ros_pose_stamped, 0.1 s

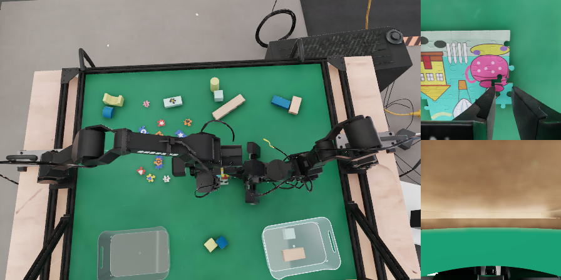R -25 -74 10, 10 90 -43, -99 12 0, 0. L -6 9 21, 1 0 -100, -1 100 0, 13. Camera -204 -12 971, 29 0 -96, -5 -100 -1
right_pose: {position: {x: -0.0249, y: -0.0742, z: 0.0100}, orientation: {x: -0.561, y: 0.632, z: 0.356, w: 0.399}}
right_gripper: {position: 0.0000}
left_pose: {position: {x: -0.0063, y: 0.0086, z: 0.0212}, orientation: {x: -0.003, y: 1.000, z: 0.001, w: 0.006}}
left_gripper: {position: 0.0133}

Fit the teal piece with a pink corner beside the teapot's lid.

right_pose: {position: {x: -0.0249, y: -0.0773, z: 0.0042}, orientation: {x: -0.568, y: 0.634, z: 0.347, w: 0.394}}
left_pose: {position: {x: -0.0083, y: 0.0076, z: 0.0204}, orientation: {x: 0.003, y: 1.000, z: -0.001, w: 0.005}}
left_gripper: {position: 0.0000}
